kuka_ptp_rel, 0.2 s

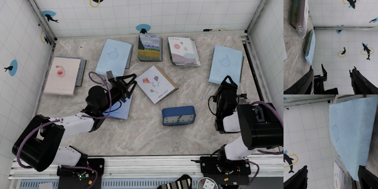R joints 4 88 10 64 18 102, 348 -347 99, 93 -29 -22, -17 18 -97, 63. L joints -31 79 23 55 17 -91, 313 65 202, 68 -73 -2, 2 0 100, 47. Camera -172 -7 943, 49 5 -87, 0 -100 -5

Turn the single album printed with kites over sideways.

R: PTP_REL {A1 -0.26, A2 0.22, A3 0.07, A4 0.49, A5 -0.53, A6 -0.13}
R: GRIP(63.6)
L: PTP_REL {A1 0.02, A2 -0.03, A3 -0.06, A4 -0.05, A5 -0.01, A6 -0.07}
L: GRIP(47.8)
